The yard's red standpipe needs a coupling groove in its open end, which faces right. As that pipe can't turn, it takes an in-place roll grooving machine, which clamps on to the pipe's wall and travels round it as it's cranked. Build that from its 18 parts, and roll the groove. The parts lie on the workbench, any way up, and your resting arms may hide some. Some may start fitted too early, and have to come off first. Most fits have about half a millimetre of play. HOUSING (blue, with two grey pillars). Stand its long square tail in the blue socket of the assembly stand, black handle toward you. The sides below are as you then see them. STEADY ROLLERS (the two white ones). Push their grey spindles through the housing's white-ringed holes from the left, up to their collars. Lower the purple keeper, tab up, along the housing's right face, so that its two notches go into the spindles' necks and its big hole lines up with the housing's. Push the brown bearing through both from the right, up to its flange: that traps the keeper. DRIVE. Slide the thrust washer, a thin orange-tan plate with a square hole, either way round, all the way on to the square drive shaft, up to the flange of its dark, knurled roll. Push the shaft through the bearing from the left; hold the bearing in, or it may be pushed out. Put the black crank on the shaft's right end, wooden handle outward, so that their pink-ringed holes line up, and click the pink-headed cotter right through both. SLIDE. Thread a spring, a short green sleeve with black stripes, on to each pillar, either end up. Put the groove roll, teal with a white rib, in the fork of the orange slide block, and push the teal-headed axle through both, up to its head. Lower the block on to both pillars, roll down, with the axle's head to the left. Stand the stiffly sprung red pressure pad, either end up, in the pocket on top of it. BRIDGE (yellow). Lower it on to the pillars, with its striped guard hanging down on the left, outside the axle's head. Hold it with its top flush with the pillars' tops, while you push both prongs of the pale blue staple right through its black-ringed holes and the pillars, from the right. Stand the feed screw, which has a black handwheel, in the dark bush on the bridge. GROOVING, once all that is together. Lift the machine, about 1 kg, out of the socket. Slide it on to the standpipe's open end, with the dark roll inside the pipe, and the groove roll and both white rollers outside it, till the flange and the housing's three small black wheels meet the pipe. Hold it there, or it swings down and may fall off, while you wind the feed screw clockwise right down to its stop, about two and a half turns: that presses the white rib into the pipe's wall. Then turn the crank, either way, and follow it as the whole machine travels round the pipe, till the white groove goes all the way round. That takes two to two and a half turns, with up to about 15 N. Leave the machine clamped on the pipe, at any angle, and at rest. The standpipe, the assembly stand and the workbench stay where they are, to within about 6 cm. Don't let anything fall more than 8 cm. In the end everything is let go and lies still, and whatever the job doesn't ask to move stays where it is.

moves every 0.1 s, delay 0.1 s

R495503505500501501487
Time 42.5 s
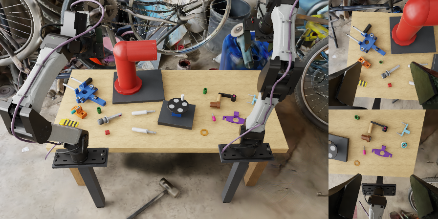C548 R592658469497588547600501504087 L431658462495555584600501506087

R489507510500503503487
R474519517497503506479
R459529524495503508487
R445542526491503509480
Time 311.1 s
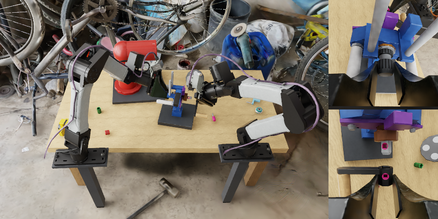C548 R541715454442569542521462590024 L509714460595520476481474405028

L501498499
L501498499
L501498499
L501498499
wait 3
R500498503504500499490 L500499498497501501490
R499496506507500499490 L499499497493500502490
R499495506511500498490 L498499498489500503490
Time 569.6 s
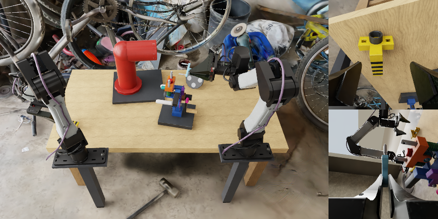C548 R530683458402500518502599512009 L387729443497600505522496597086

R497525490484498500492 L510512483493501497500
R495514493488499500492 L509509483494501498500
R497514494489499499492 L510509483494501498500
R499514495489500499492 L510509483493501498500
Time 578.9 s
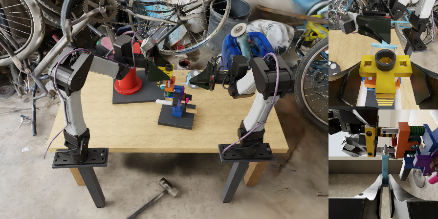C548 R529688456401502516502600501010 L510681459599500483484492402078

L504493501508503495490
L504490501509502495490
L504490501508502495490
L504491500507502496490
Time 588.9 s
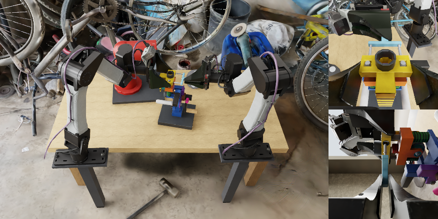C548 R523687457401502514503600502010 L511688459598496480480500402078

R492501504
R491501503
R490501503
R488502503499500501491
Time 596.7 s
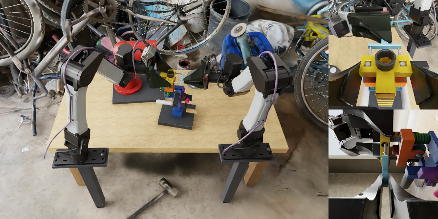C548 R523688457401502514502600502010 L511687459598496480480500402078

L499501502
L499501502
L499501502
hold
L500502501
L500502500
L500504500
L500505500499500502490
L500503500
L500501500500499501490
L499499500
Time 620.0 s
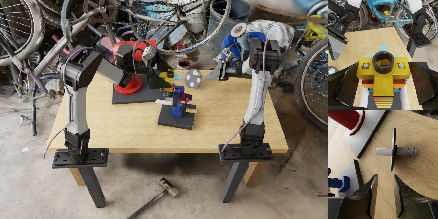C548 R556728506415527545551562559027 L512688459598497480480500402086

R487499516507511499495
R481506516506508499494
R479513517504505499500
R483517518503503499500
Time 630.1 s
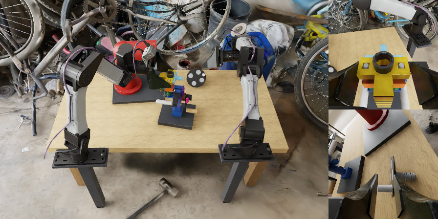C548 R551722521401514505513560579028 L512688459598497480480500402086

hold
hold
hold
hold
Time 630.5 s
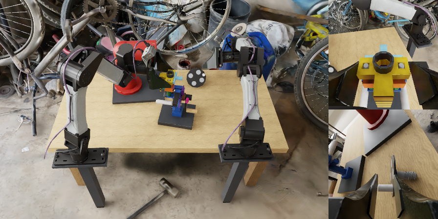C548 R551722521401514505513561578028 L511688459598497480480500402086

R500499501
R500500505504500499500
R499501510506500499500
R496501514509501499500
R493502516509501499500
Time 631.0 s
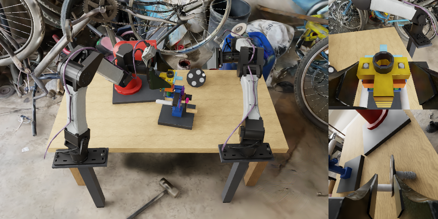C548 R551724522401514505513560579028 L511688459598497480480500402086

R490500514509501499494
R488486519513500499495
R487478518513500499494
R487477516512500499500
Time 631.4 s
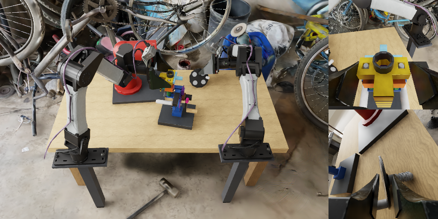C548 R547732522401514505513561578022 L511688459598497480480500402086

R489479511508501499500
R491481510507501499500
R493480511507501499500
R495479512508501499500
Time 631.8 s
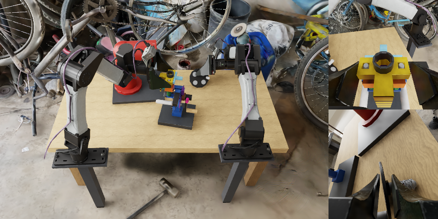C548 R543734520401514504512564576021 L511688459598497480480500402086

R496478512508501499500
R496479511508501499500
R495479511509501499500
R494480511509500498500
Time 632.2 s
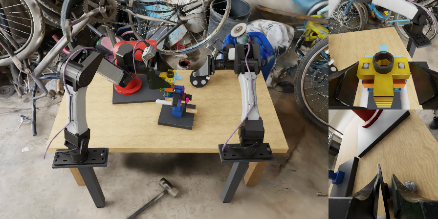C548 R542734520401513505512564576021 L511688459598497480480500402086

R494481511508500498500
R494482512508500498500
R495483512508501498500
R496485512508501498500
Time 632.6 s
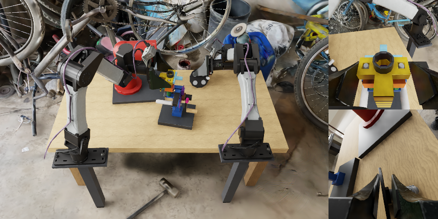C548 R540734520401513504511564576020 L511688459598497480480500402086

R496486510507501498500
R496486508506501498500
R497486508506501498500
R498486508506501498500
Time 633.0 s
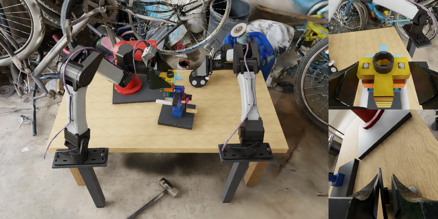C548 R539735520401513504511565575020 L511688459598497480480500402086

R498486508507501498500
R498486508507501498500
R498486508507501497500
R498486508506501497500
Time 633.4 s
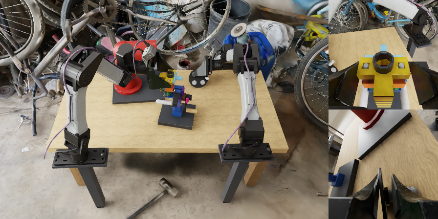C548 R539735520401513504512565576020 L511688459598497480480500402086

R498486508506501498500
R499486507506501499500
R501489506505501499500
R502494505
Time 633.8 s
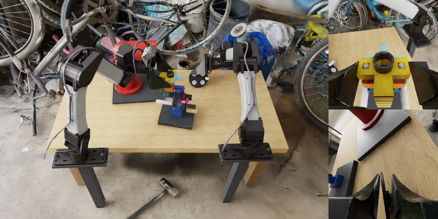C548 R538731522401515505513560579020 L511688459598497480480500402086

R502499502
R502501501
R502501501
hold
R502501501
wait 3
R504500498498500500500
R506499496497500500500
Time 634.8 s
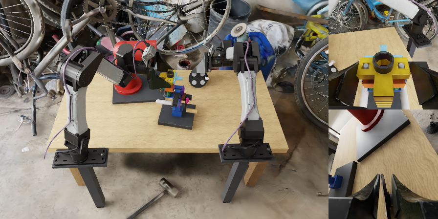C548 R538731522401515506514559579020 L511688459598497480480500402086

R507498495496500500500
R509498494496500501500
R510498495496500501500
R510498496497500501500
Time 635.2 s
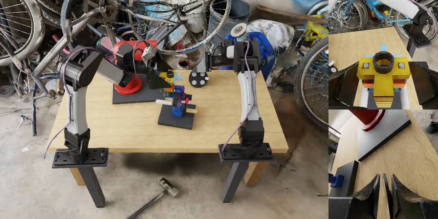C548 R540729522401516505514560579020 L511688459598497480480500402086

R509498495497500501500
R508501493495500501500
R508502492495500501500
R508501494495500501500
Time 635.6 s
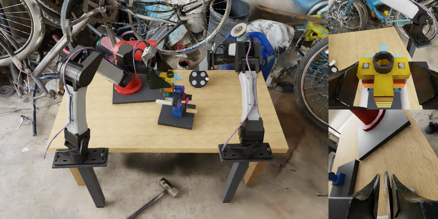C548 R542727522401516505514559580020 L511688459598497480480500402086

R508501494495500501500
R508502494494500501500
R508501493493500501505
R507500492491500501505
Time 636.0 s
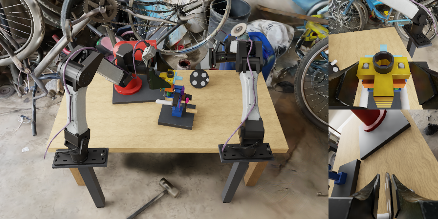C548 R543723523402517506514557581022 L511688459598497480480500402086

R506500491490501500507
R505501490488501499500
R505501490487501498508
R505496491487501498505
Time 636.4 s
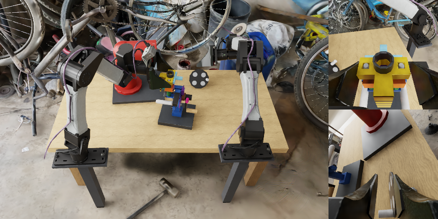C548 R544720522402518505515560579030 L511688459598497480480500402086

R504495491486501497508
R504497488484501496505
R503496483479501493500
R502495479474501491500
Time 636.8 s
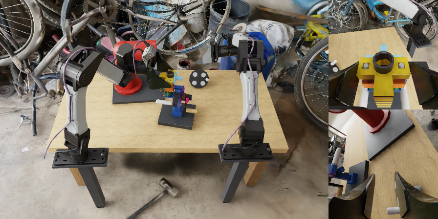C548 R545715521403522504518564575038 L511688459598497480480500402086

R503493474470502485500
R504492471466503480500
R507499473468505473500
R507502476473507468500
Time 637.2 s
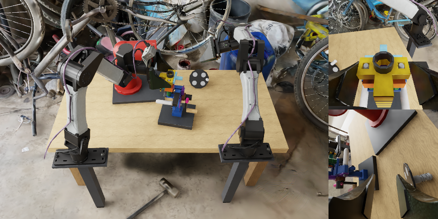C548 R548709518408539502532572562038 L511688459598497480480500402086

R508517485479512461500
R510523496486516456500
R513525504494521455500
R517529511499525455500
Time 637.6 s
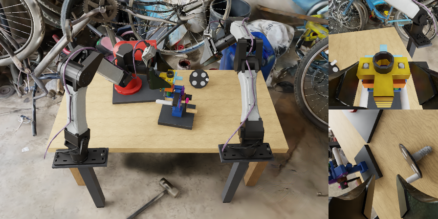C548 R549714515430571502564562547038 L511688459598497480480500402086

R523527506500531455500
R527521503501535454500
R526508497503535457500
R524495496506534461500
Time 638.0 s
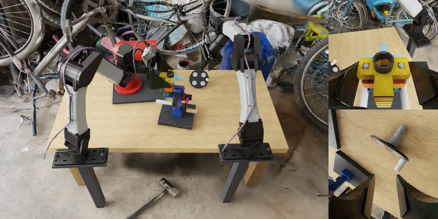C548 R554721512473595514595523522038 L511688459598497480480500402086

R518495498507527470500
R513499500507521478500
R510509499504513486500
R507517497500507492500
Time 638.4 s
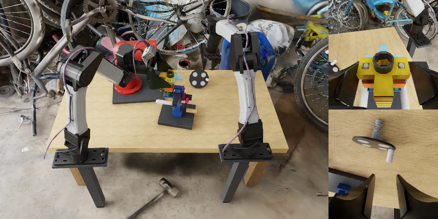C548 R557720511494598520600504508038 L511688459598497480480500402086

R504513498500504495500
R502507500501503496500
R502507500501502497500
R502507499500502497500
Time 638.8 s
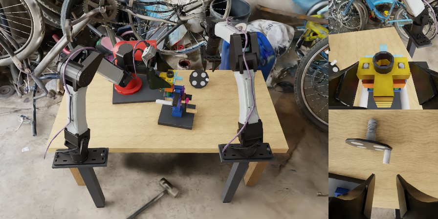C548 R557721511496598520600503507038 L511688459598497480480500402086

R502507498500502497500
R501506499500502497500
R501505499500502497500
R500502500
